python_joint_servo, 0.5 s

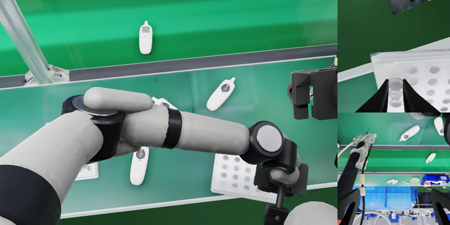R joints 47 76 108 -142 21 -68 -91, 278 -245 362, 56 2 -83, -2 100 0, 89. L joints -50 -15 -97 -80 -45 -10 -71, 212 -230 52, 4 -2 -100, 33 94 -1, 18. Camera 11 20 860, 45 -4 -89, -10 -100 0
right.servo_j([0.817, 1.335, 1.892, -2.475, 0.367, -1.192, -1.583])
right.gripper.move(0.089)
left.servo_j([-0.864, -0.259, -1.693, -1.404, -0.792, -0.181, -1.243])
left.gripper.move(0.018)

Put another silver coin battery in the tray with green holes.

left.servo_j([-1.016, 0.004, -1.650, -1.604, -0.758, -0.232, -1.197])
left.gripper.move(0.014)
